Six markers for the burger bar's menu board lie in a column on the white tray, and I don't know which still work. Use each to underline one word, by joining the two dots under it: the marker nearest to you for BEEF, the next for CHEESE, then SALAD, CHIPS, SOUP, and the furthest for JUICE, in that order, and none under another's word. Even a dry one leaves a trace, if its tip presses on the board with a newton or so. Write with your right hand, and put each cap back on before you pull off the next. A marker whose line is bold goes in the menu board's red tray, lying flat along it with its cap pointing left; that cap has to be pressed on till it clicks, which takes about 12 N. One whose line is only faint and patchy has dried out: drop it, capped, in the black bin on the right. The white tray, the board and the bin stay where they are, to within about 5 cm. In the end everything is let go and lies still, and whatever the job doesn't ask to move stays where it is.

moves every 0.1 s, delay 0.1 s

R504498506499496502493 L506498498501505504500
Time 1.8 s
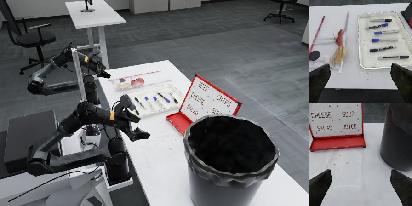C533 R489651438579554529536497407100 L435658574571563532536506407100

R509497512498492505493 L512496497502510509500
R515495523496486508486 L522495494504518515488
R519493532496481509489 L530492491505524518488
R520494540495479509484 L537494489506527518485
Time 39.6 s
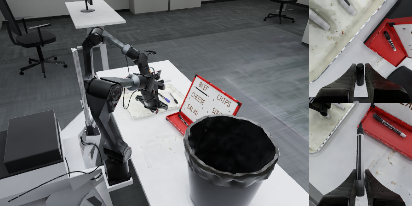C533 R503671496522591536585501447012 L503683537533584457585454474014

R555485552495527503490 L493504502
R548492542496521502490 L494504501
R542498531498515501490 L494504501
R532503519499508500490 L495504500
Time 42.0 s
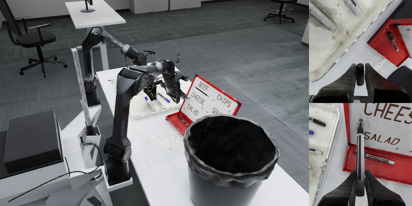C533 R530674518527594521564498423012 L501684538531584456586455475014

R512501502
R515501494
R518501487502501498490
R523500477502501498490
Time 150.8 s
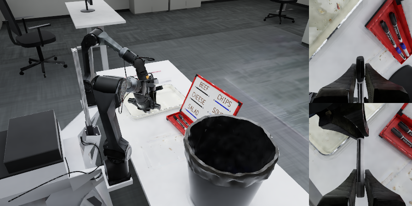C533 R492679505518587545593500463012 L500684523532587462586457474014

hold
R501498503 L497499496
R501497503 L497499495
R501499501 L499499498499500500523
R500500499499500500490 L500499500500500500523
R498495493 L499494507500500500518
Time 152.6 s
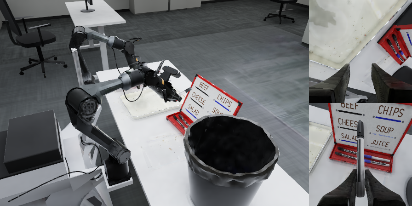C533 R524642475555572542563498422012 L485672552532587463586457474035

R540465434506527492490 L494500500
R537472430505527492490 L495501499
R536476429504528493490 L495501499
R536480428503527494490 L495501498
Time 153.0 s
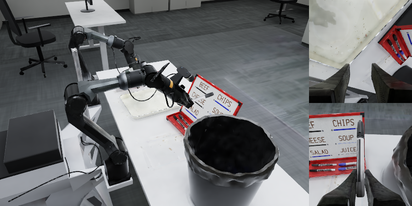C533 R537634452570567525534499406012 L484672553532587462586456473035

R537482428502527494490 L495501498
R535487436501523495490 L497500499
R532490444500520496490
R525489457500515495490
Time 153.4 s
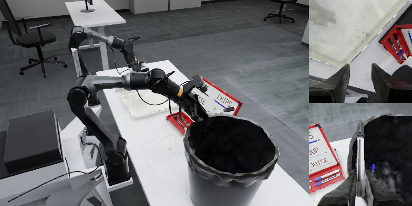C533 R547632430575566504506500400012 L483672553532587462586457474035

R520489465500512495490
R515489475500509496490
R512489482500506496490
R508489489499504496490
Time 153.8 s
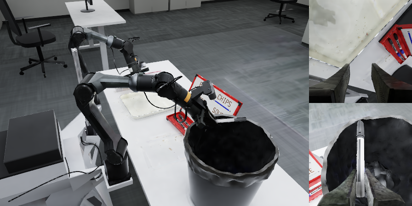C533 R552632420575566495493501400012 L483672553532586461586456474035

R505489493499502496490
R505489496499501496533
R505489497499501496533
R504490497500501496526
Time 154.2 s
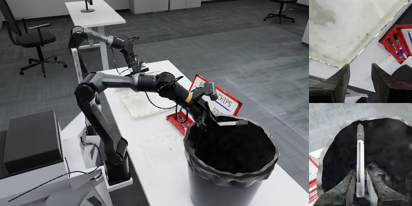C533 R553632418575565494491500400028 L483672553532586461586456474035

R504491497500501496507
R503493498500501497500
R502495498
R501497499
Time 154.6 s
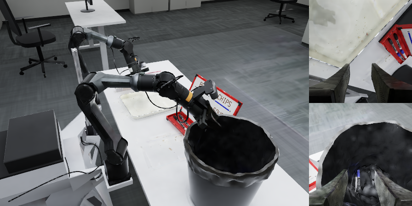C533 R554630417577563493491500400044 L483672553532586461586456474035

R494499513500495500500
R487500527500490500500
R477501546500483500500
R468502562500478501500
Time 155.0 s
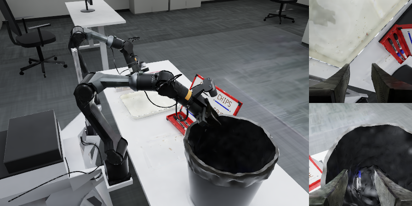C533 R553629421578562496495500400044 L483672553532586461586456474035

R467504561500478502500
R469505554500481502500
R474506541500485502500
R478506532500488502500
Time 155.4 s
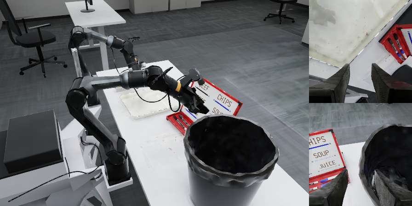C533 R545628440578561514518500402044 L483672553532586461586456474035

R484505521500492502500
R487505514499495502500
R490505507499497502500
R492506503499498502500
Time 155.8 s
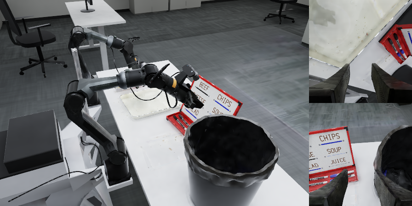C533 R542628447576561521526500403044 L483672553532586461586456474035

R493506501
R494506501
R494505501
R494505501
R495505501
R496503501
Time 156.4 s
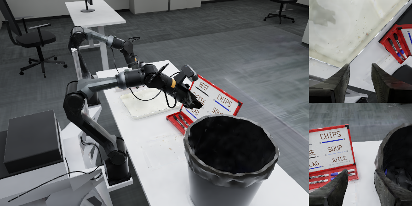C533 R541629447576562521527500404044 L483672553532586461586456474035

R498501501
hold
hold
hold
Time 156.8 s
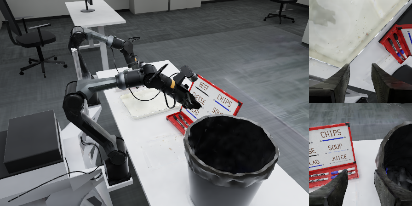C533 R540629447575563521527500404044 L483672553532586461586456474035

hold
hold
hold
hold
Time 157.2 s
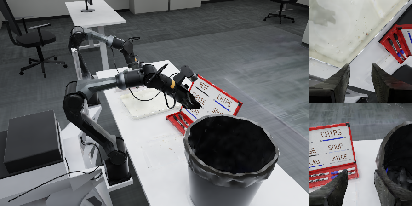C533 R540629448575563521528500404044 L483672553532586461586456474035

hold
hold
hold
hold
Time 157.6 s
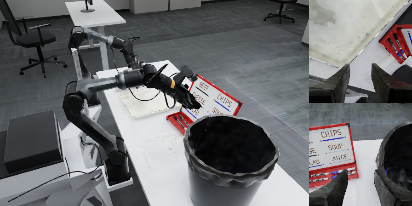C533 R540629448575563521528500404044 L483672553532586461586456474035

hold
hold
hold
hold
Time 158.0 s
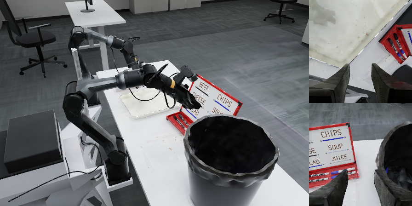C533 R540629448575563521528500404044 L483672553532586461586456474035

done
